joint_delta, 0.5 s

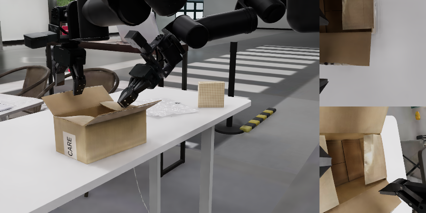R joints -39 0 67 -63 -19 28 22, 423 208 124, 18 73 -66, 97 -25 0, 0. L joints -40 31 -38 -66 133 -13 77, 551 302 159, 15 -2 -99, 99 -7 15, 79. Camera -291 961 373, 59 -77 -25, -79 -61 0

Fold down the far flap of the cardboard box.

R499500501502500503500500 L488479480562505516508478
